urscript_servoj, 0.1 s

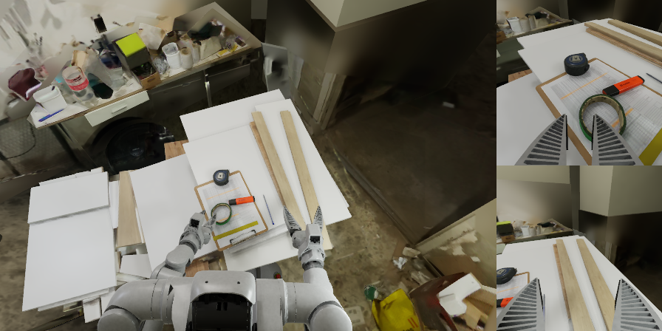R joints -144 4 9 -167 6 -24 8, 357 -250 199, 94 3 -34, 2 -100 -2, 119. L joints 114 11 13 -155 1 58 2, 384 114 48, 76 -19 -62, -25 -97 -1, 40. Camera -87 -45 1257, 51 0 -86, 2 -100 1
servoj([-2.5096, 0.0662, 0.1559, -2.9158, 0.1002, -0.4111, 0.1352]) # right
rq_move(3) # right
servoj([1.9973, 0.1852, 0.2221, -2.7132, 0.0154, 1.0187, 0.0358]) # left
rq_move(169) # left

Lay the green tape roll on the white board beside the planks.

servoj([1.9258, 0.1693, 0.2237, -2.6148, 0.0050, 0.9835, 0.0261]) # left
rq_move(166) # left
